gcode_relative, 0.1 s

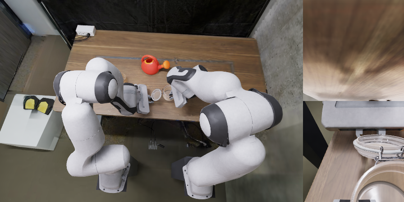R 410 -69 123, -16 48 -86, 98 21 -6, 6. L 412 52 39, 14 -85 -51, 98 17 -2, 9. Camera -35 25 1100, 38 2 -92, 6 -100 0

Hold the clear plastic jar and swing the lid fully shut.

T1 G91 G1 X0.0 Y0.0 Z0.0 A0.0 B0.0 C0.0 S0.0
T2 G91 G1 X0.5 Y-2.9 Z-0.2 A0.0 B0.0 C0.0 S8.8
